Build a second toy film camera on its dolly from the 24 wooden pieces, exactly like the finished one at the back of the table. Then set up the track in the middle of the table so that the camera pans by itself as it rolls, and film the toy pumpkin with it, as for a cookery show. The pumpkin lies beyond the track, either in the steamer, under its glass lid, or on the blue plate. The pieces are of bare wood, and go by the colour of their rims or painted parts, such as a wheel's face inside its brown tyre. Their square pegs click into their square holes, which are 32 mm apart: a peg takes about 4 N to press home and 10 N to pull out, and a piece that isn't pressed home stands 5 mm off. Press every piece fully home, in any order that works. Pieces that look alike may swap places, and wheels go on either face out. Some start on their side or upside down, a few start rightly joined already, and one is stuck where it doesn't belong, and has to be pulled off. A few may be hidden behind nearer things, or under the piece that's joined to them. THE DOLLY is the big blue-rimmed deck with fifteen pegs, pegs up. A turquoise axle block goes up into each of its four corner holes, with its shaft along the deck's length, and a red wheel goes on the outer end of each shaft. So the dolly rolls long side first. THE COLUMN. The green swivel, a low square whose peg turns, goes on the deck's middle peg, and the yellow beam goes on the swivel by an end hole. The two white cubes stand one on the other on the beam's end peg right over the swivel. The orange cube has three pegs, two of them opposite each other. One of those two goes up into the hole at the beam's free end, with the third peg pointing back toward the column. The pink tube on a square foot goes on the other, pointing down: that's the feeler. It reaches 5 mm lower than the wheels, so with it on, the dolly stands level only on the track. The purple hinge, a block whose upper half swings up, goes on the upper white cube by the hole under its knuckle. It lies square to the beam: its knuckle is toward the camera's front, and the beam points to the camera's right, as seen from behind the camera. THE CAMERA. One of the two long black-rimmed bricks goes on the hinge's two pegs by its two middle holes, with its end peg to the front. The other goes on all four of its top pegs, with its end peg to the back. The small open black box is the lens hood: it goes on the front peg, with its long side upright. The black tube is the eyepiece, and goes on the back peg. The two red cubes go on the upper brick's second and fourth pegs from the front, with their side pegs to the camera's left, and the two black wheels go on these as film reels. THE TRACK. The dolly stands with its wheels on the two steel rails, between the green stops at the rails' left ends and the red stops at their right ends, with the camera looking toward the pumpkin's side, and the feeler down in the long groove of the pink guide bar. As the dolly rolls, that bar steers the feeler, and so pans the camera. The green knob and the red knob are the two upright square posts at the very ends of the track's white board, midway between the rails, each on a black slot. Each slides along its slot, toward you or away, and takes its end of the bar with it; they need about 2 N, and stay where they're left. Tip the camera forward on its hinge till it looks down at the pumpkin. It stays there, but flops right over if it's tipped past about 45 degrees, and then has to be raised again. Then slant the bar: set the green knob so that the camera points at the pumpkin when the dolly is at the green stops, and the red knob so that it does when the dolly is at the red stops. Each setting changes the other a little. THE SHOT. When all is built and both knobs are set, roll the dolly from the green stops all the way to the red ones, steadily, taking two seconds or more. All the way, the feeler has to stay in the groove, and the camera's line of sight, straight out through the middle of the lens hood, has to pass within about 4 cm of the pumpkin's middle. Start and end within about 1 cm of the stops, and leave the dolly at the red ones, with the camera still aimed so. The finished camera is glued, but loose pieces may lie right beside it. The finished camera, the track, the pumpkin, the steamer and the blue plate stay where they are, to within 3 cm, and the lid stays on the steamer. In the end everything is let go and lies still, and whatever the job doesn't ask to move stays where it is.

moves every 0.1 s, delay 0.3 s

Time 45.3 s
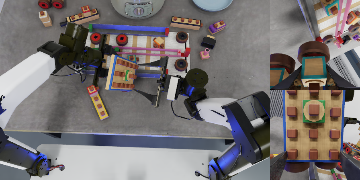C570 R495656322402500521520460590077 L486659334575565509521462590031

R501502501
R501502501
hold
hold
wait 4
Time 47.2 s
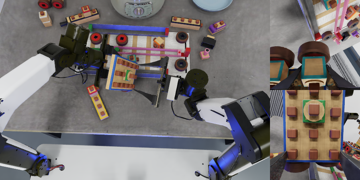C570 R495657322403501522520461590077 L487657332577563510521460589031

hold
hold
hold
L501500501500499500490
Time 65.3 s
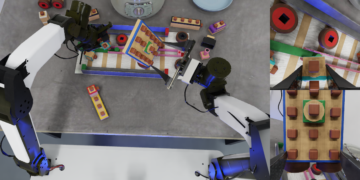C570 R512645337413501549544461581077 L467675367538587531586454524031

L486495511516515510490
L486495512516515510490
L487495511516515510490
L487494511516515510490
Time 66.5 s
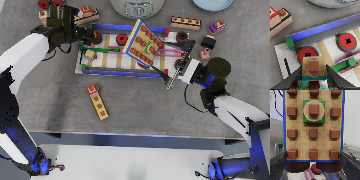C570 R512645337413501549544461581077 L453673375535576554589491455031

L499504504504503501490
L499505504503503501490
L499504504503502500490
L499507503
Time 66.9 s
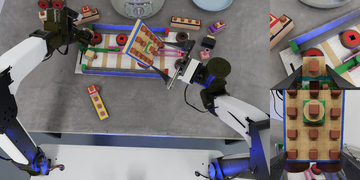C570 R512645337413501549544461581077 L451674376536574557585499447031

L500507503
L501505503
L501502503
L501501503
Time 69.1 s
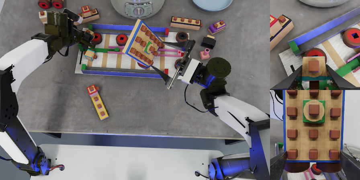C570 R512645337413501549544461581077 L451677377537572559584501446031

L505499508
L504500508
L504499509500498499490
L505499509
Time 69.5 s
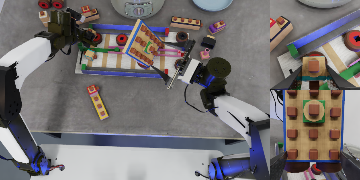C570 R512645337413501549544461581077 L453678380537572558584501446031

L504499506
L502502505500498500490
L502504505
L502502504
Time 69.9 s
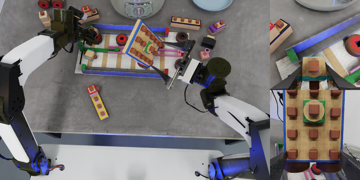C570 R512645337413501549544461581077 L454679382537572559585500447031

L501500504
L500499503
L500499503
L500499502
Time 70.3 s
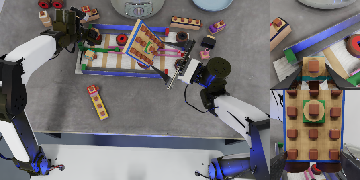C570 R512645337413501549544461581077 L455681383536572559585500447031

hold
L500499502
hold
hold
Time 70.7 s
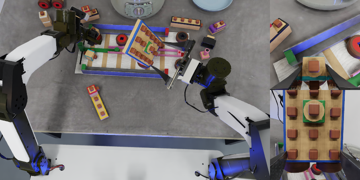C570 R512645337413501549544461581077 L455681383536572559585500447031

L500498501
L500498501
L500498501
L500498501
L500498501
L500498501
L500498501
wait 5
L500501500
L501501500501499500490
L500502500
L500504498
L499505497
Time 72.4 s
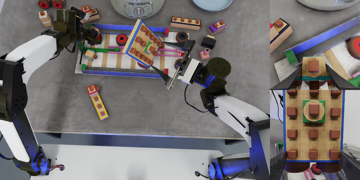C570 R512645337413501549544461581077 L455681384536572559585500448031

L499505498
L499505497
L499505497
L499505496
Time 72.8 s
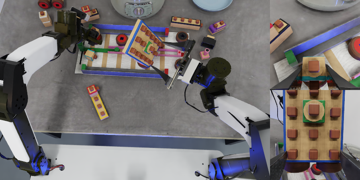C570 R512645337413501549544461581077 L455681384536571561586501449031

L499505496
L500505497
L501505498
L500505499
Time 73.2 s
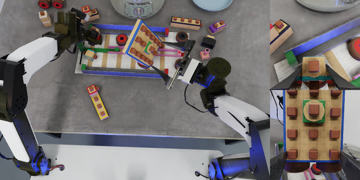C570 R512645337413501549544461581077 L455681384536570562586501449031

L499505500
L497505499
L496505497
L496505495
L496505494
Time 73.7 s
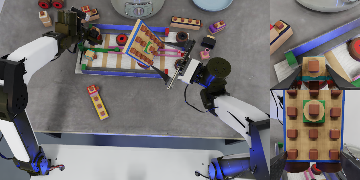C570 R512645337413501549544461581077 L455681384536570562586501449031

L498505493
L500505493
L501505495
L502505496
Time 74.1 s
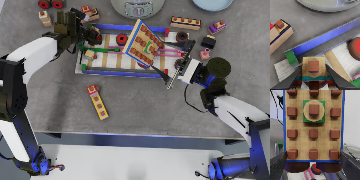C570 R512645337413501549544461581077 L455681384536570562586501449031

L501505498
L500505499
L498508498497500501490
L497510496496500501490
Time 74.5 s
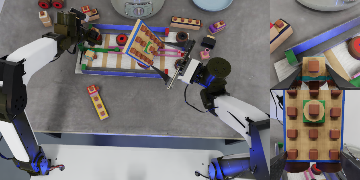C570 R512645337413501549544461581077 L455681383536570562586501449031

L497508496497500501490
L498508497497500501490
L497510496496500501490
L497511495496500501490
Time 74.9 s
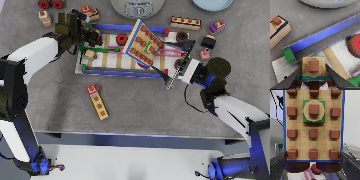C570 R512645337413501549544461581077 L455683383535572560586501449031

L497513494496500501490
L497516492495500501490
L497517492495500502490
L496519491494499502490
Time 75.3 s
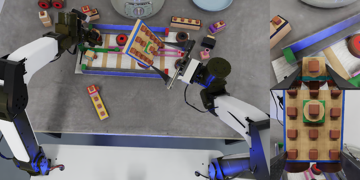C570 R512645337413501549544461581077 L455683383535572560586500449031

L495522490493499502490
L495522489493499502490
L495523488492499502490
L495525487491499502490
L495525487491499503490
L494526486491500503490
L493529485490499503490
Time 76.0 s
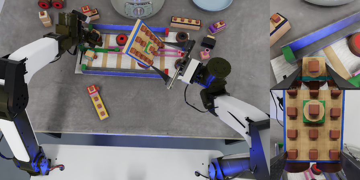C570 R512645337413501549544461581077 L455684383535572559586500449031

L494531485490499503490
L494533484489499503490
L493535482488499504490
L500500500500500500490
hold
L499506498
L499506498
L498511495496500501490
L497517492494499502490
L495521489493499502490
L495526486491499503490
L494531484490499504490
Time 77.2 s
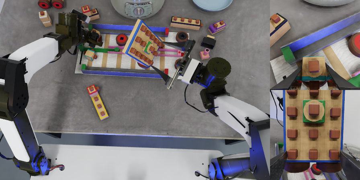C570 R512645337413501549544461581077 L455684383536572559586500449031

L493535481490499505490
L491539479487498507490
L489543476484498509490
L490543476482498508490
L490542475481498506490
L490542475482499504490
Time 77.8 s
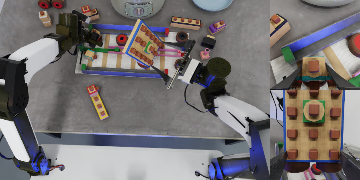C570 R512645337413501549544461581077 L455684383535572560586500449031

L491542474483499502490
L492542474485499501490
L492543475486499501490
L492542476488499502490
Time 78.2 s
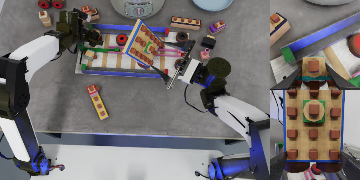C570 R512645337413501549544461581077 L455684383535574558586499449031

L492543476489498503490
L491543477489498506490
L491543477488498508490
L490543476486498510490
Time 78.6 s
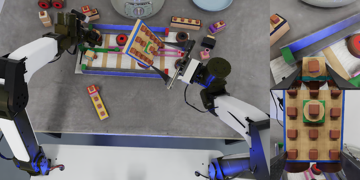C570 R512645337413501549544461581077 L455684383538571559585498448031

L489542476484497510490
L489542476482498509490
L489542475481498508490
L490537477484499506490
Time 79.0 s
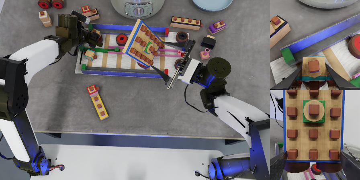C570 R512645337413501549544461581077 L456684383536570562586500449031

L491533480487499503490
L492529482489499502490
L495525485492500502490
L495521487493500502490
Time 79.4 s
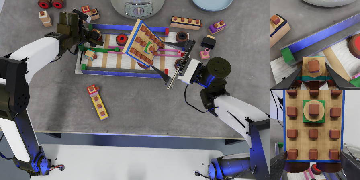C570 R512645337413501549544461581077 L456684383535572560586500449031

L496516490494500502490
L497512492495500501490
L498508495497500501490
L498509495497500501490
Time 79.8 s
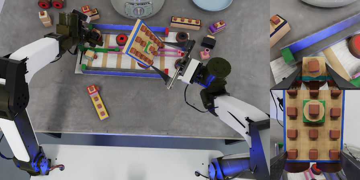C570 R512645337413501549544461581077 L456684383536572560586500449031

L497510494496500501490
L497510494496500501490
L498510494496500501490
L497510494496500501490
L497510494496500501490
L497510494496500501490
L497510494496500501490
L497510494496500501490
L498510494497500501490
L498509495497500501490
L498508495497500501490
L498506495
L498504495
L498497495498500501490
L498490495
L501482492500501500490
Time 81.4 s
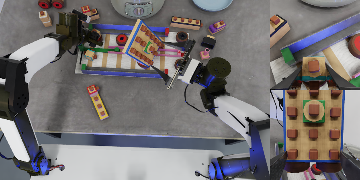C570 R512645337413501549544461581077 L456684383536572560586500449031

L503475490501503500490
L511468484503508499490
L518466478504513499490
L524471473504516498490
